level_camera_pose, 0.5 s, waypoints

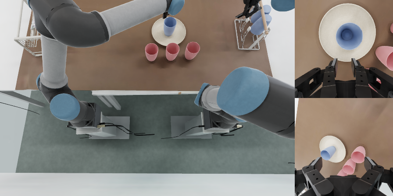R 392 625 599, -33 92 23, 45 37 -81, 85. L 85 781 704, 1 100 -3, 49 -3 -87, 29. Camera 973, 0 97 26, 100 0 0
R598656400467592523545537419085 L521695426501600497549497413029

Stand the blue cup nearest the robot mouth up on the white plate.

R598656400467592522545536419085 L512690415502600498549497413029
